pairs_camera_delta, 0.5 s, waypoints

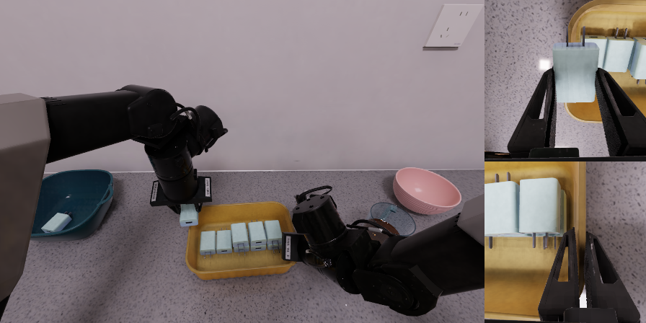R 115 169 468, -16 14 98, 98 8 15, 7. L -112 98 447, -4 63 78, 99 -8 11, 35. Camera 489, 0 -77 -64

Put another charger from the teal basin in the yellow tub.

R: position x=+0 y=+1 z=+1 rotation rx=+0.0 ry=+0.1 rz=-0.1 grip=-6 | L: position x=+52 y=+17 z=+4 rotation rx=+0.0 ry=+0.6 rz=+0.5 grip=-35
